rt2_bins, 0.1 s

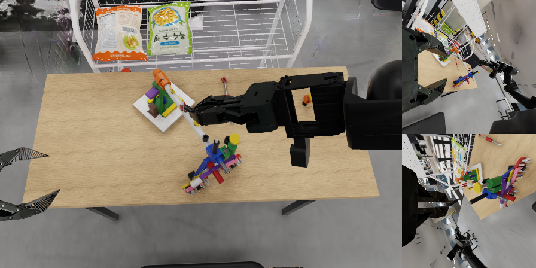R 428 12 309, 21 85 -49, -82 43 39, 8. L 326 296 260, 41 -86 -31, -86 -25 -45, 68. Camera 157 10 846, 38 -2 -92, -3 -100 0

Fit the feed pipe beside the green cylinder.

0 125 122 125 123 133 140 255 123 135 122 125 123 133 69
